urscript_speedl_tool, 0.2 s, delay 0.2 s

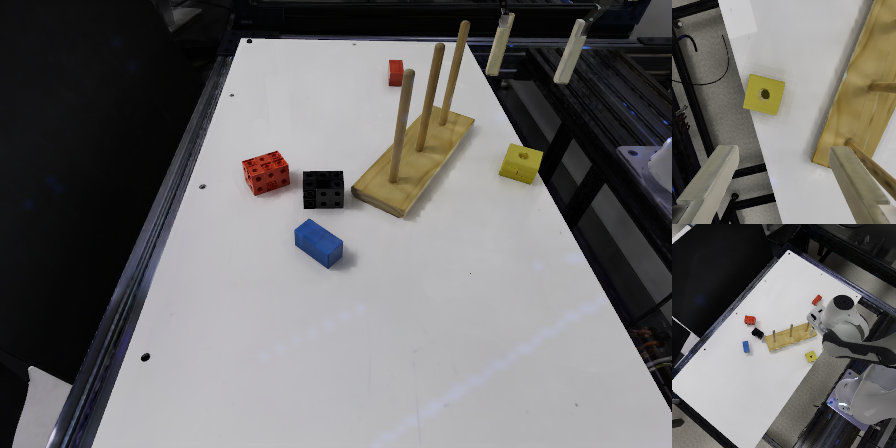R 280 259 550, -2 99 -15, -97 1 24, 78. Camera 402, 2 73 68, 100 -2 0

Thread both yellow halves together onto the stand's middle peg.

speedl(in_tool([0.021, -0.005, 0.061, 0.20, 0.11, -1.03]), a=5)
rq_move(0)
